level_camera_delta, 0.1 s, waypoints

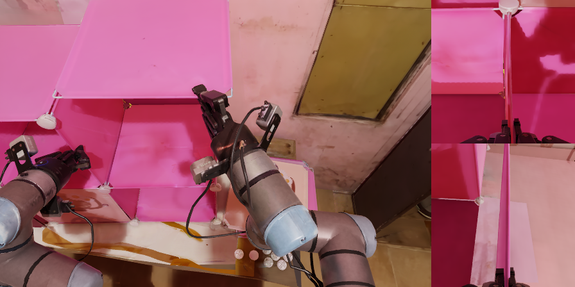R -29 388 367, -46 -5 89, 2 -100 -4, 6. L -365 607 364, -1 57 82, -100 0 -1, 6. Camera 1187, 0 84 54, 100 0 0

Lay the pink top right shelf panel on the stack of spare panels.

R504496499500500500494 L501500500499500500494
